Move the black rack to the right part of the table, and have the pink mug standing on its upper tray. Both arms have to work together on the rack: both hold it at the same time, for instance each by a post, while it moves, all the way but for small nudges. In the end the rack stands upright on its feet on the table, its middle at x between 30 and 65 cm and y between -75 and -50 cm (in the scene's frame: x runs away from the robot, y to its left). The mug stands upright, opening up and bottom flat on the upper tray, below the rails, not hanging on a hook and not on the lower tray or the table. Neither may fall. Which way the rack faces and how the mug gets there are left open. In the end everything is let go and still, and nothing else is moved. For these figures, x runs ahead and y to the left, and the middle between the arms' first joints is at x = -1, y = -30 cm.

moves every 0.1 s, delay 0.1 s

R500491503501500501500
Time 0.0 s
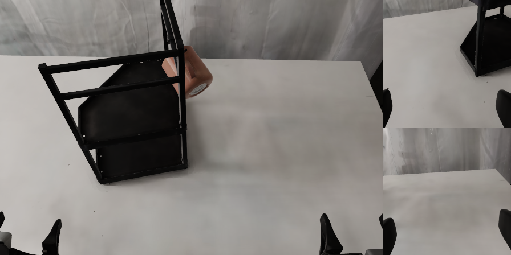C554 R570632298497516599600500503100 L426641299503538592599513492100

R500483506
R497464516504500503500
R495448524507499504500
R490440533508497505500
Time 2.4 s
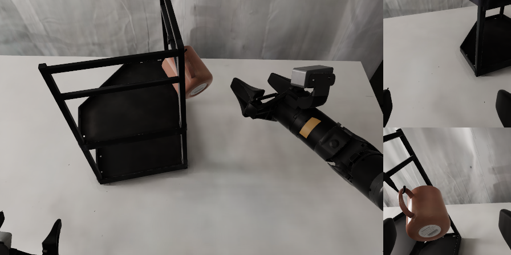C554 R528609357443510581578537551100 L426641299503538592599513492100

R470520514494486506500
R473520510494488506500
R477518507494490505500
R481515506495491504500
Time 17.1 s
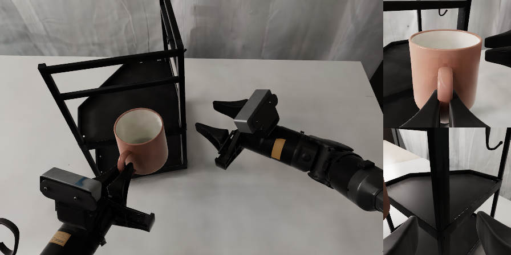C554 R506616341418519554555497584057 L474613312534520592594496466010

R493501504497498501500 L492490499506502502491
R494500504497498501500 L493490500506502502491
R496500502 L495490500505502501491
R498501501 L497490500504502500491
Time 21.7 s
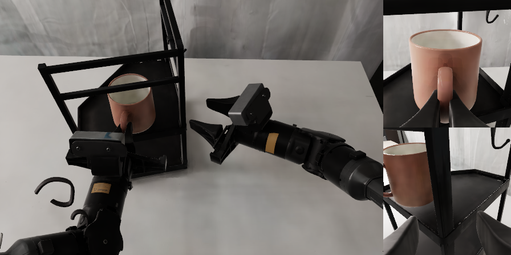C554 R504617343416520551552501585057 L470617336505514599600502495009

L495498527503489499491
L493502518503492498491
L494504510503495498491
L495504506504496498491
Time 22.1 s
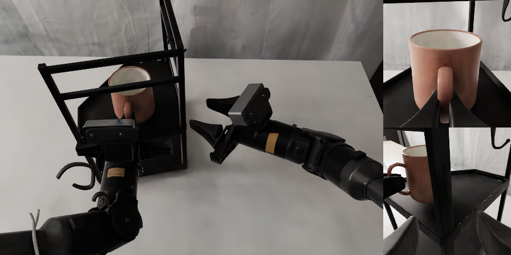C554 R504617343416520551552501585057 L470620343496515599600503504009

L496502504504498499491
L496499503504498500491
L496499502504498500491
L495501501504499500491
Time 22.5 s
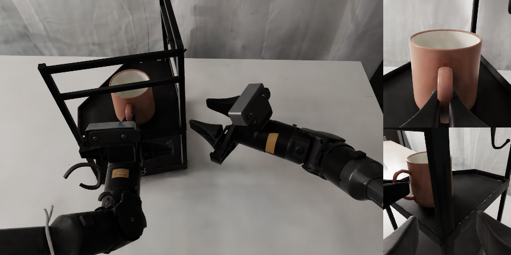C554 R504617343416520551552501585057 L470622344494515599600501505009

L496504501503499500491
L496505501
L496504500
L496503500
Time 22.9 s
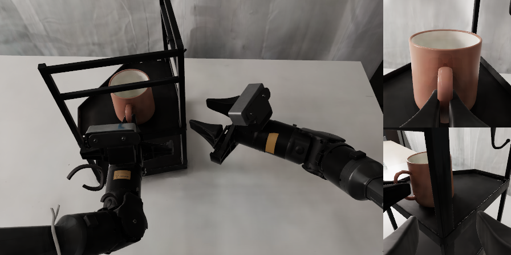C554 R504617343416520551552501585057 L470623344494512599600500506009

L496503500
L496504500
L496503500
L496503500
L496503500
L496503500
L496503500
L496503500
L496503500
L496503500
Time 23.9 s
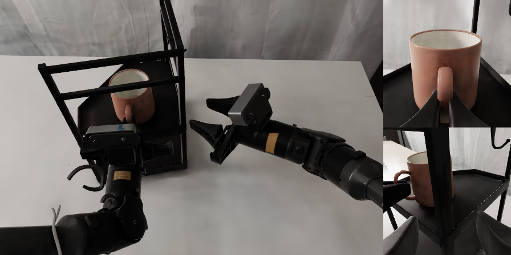C554 R504617343416520551552501585057 L470623344494511599600500506009

L497503500
L498503500
L498502499
L499502499
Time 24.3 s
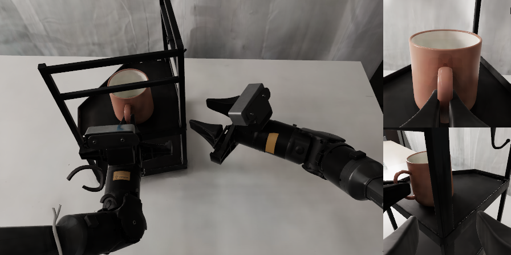C554 R504617343416520551552501585057 L470623344494511599600501506009

L499502500
L499503500
L499502499
L499502499
L499502500
L499502500
L499502499
L499502499499500501535
L499502500499500501535
L500502500499500500525
L501502499499500500506
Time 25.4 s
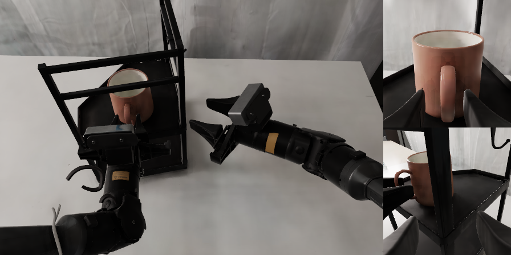C554 R504617343416520551552501585057 L469623345493510599600501507043

L503501490499503500500
L504500482499506500500
L505493472501510498500
L506484466503514495500
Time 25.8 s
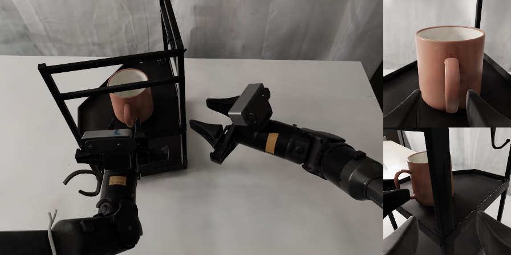C554 R504617343416520551552501585057 L468624341495511599600502505043

L506472473507515491500
L504464482510516488500
L504461488512517487500
L503462489511517487500
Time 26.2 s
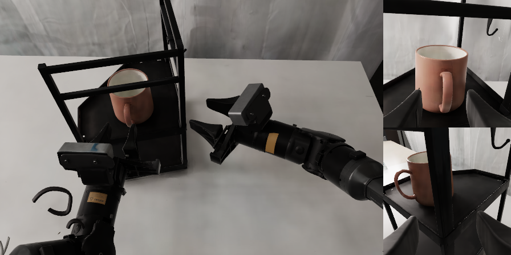C554 R504617343416520551552501585057 L468615334511501599599493489043

L499464486509519490500
L494467482507521492500
L485481478502521500500
L481492477498520505500
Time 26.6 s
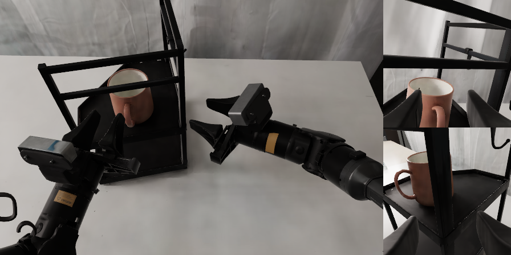C554 R504617343416520551552501585057 L465602330528487595594484470043

L486503482495515507500
L495507488495509506500
L488514494492503508500
L475518497491499510500
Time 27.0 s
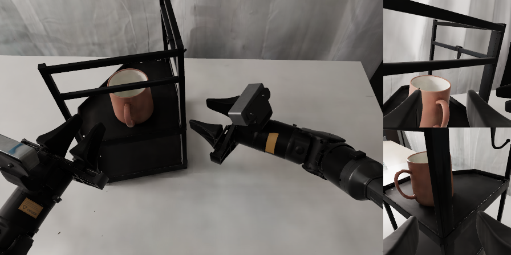C554 R504617343416520551552501585057 L459602325542492590589488457043

L472521497490498510500
L476522498490498510500
L480519499491497508500
L482515500493496506500
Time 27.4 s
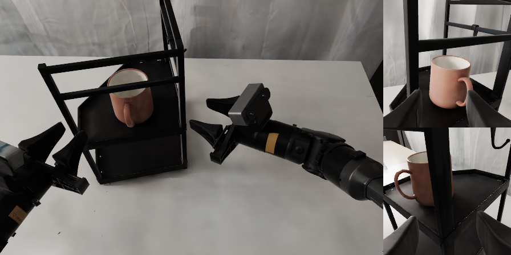C554 R504617343416520551552501585057 L449609325540507591592494461043

L485510500495496505500
L487506500496497504500
L491503500498498503500
L493500500499498502500
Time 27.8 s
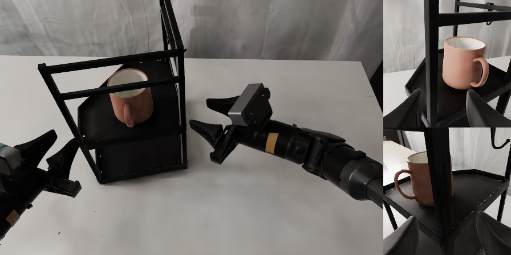C554 R504617343416520551552501585057 L445613326537515592593497463043

L493499501500498502500
L493499501499497502500
L492500502499497503500
L491501502499497503500
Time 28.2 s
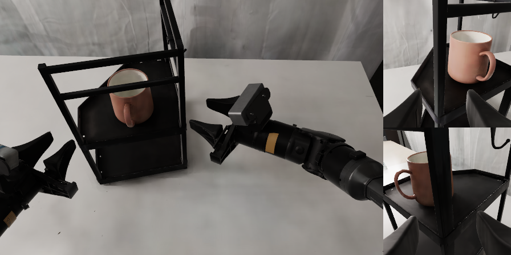C554 R504617343416520551552501585057 L443615325535518592593498464043

L492498502500497502500
L495496502
L497495502
L498494502
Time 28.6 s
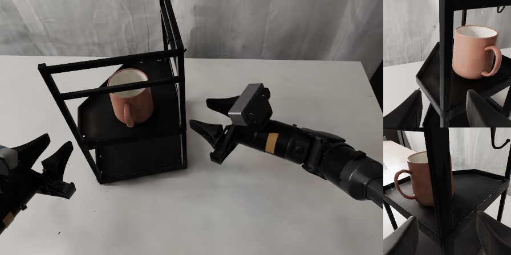C554 R504617343416520551552501585057 L441616326533519592594500466043

L498494502
L498494502
L498494501
L498494501
L497495502
L497495502
L498495502
L498494501
L498494502
L498494502
L497495502
L497494502
L497494502
R493499503 L501495509
R485498507 L505495517
R481499510 L505496523
R482501510 L502496524
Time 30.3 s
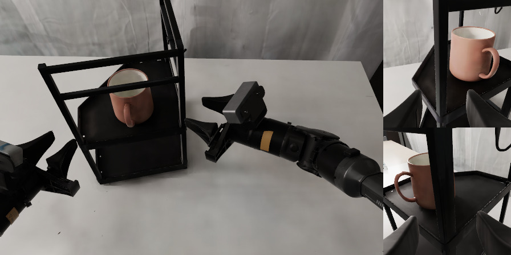C554 R500616344416520551552501586057 L444616329535519592594500465043

R485502509 L501497522
R487501508 L501497518
R492500506 L501497513
R494500505 L500497511
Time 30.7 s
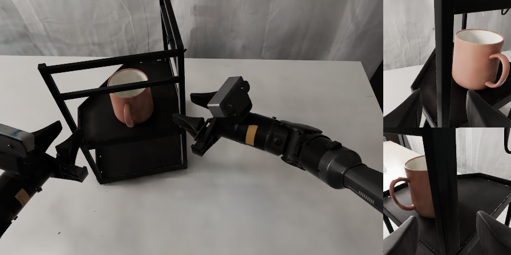C554 R495617347416520551552502585057 L445617334534519592594500466043

R494501504 L501496511
R493501504 L501496511
R493501505 L502496512
R493501505 L502496511
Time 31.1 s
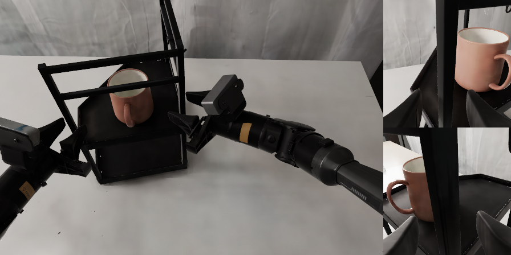C554 R493618348416520551552502585057 L445618337533520592594500466043

R496501503 L502495509
R498500502 L501494506
R499500501501500500460 L501494505501500500460
R499499501501500500460 L501494504501500500460
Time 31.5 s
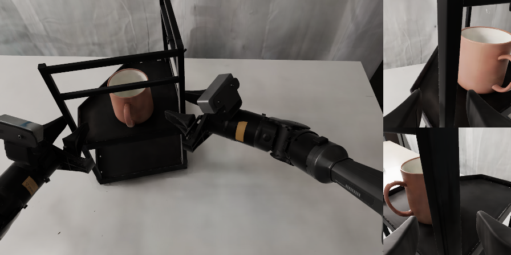C554 R492618349416520551552502585049 L446619338533520592594500467036

R499500501501500500460 L501494504502500500472
R500499500501500499478 L501494503501500499487
R500499500502500499480 L501494503501500500487
R500499500501500499480 L500494503501500500487
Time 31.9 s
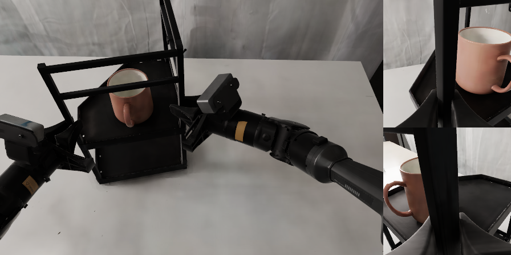C554 R492618349416520551553502585022 L446619338533520592594500466014

R500499500501500499480 L501494503
L501494503
L501494503
L501494503
L501494503
L500494503
L500494503
L501494503
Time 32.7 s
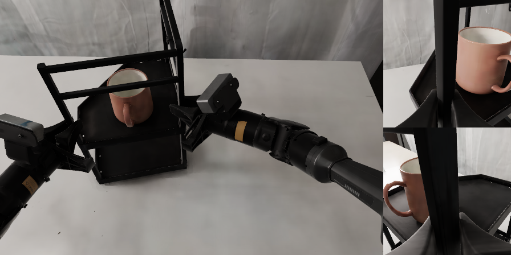C554 R492618349416520551553502585022 L446619338533520592594500466014

L501494503
R500494500 L500491501
R500488500500500500490 L500489500500500500490
R502478499 L501478500
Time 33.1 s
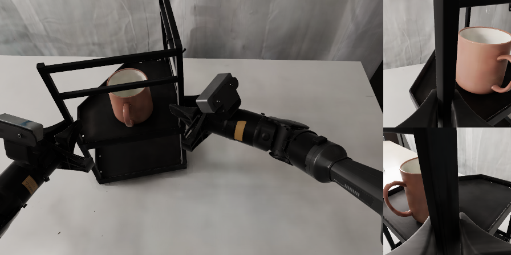C554 R491618349417521551553502585022 L445619338533521592594499467014

R503469498 L503468501
R517470496501504502490 L516468505502505501490
R531473493503508502490 L529470509504509501490
R542476492504511503490 L538474512506512501490
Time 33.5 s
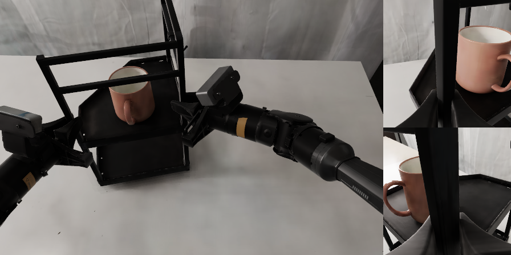C554 R494615349419525553555504583022 L448616338535525590594497465014

R546480492505512503490 L543479514506513501490
R535482494505509503490 L534481512507510501490
R536482495506509502490 L534481513507510501490
R539481494506510502490 L538480514507511501490
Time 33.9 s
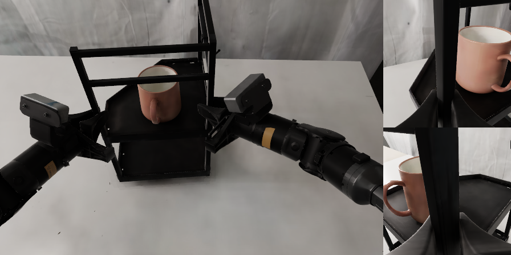C554 R507615346426526562565505576022 L460615341546526585588496454014

R533481495506508503490 L532480513507510501490
R534481495507508502490 L534481513508510501490
R536481495507509502490 L539481514508511500490
R532481495507508502490 L533481512508510500490
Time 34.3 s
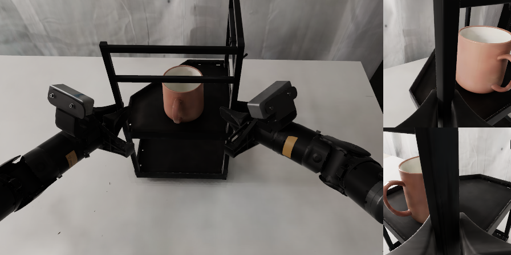C554 R518615344433526570573504568022 L471616345555526579583495444014

R533480495507508502490 L534480513507510500490
R535481495507509502490 L539481514507511500490
R531481496507508502490 L535481513507510500490
R532481496507508502490 L536482513507510500490
